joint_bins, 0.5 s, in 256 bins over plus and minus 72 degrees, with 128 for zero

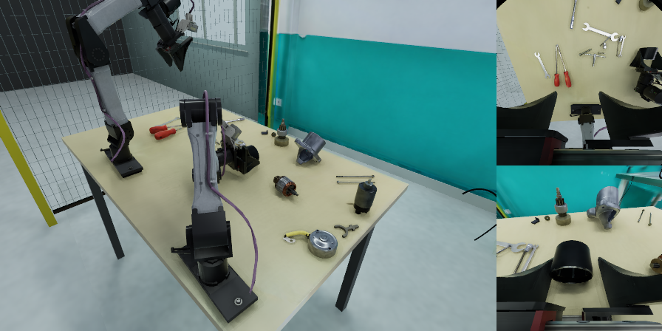R joints 60 137 55 83 63 0, 360 10 38, 100 -5 1, -5 -100 -1, 87. L joints 10 85 110 -86 4 10, 280 354 313, 49 1 -87, -1 -100 -1, 87. Camera -177 -644 529, 53 66 -53, 78 -63 0

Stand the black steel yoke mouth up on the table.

128 124 127 121 127 132 146 128 128 128 128 128 128 255
